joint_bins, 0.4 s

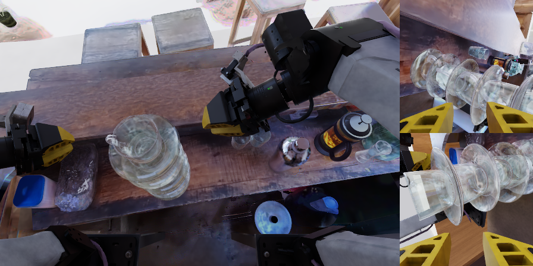R joints 17 88 70 -65 -55 13, 229 -27 351, -17 80 -57, 5 -57 -82, 27. L joints 45 88 54 -77 51 25, 219 279 282, 39 -72 -58, 31 -49 81, 28. Camera 57 -1 708, 40 -1 -92, 0 -100 1

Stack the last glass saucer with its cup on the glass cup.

128 128 129 127 128 128 76 128 128 128 128 128 128 76
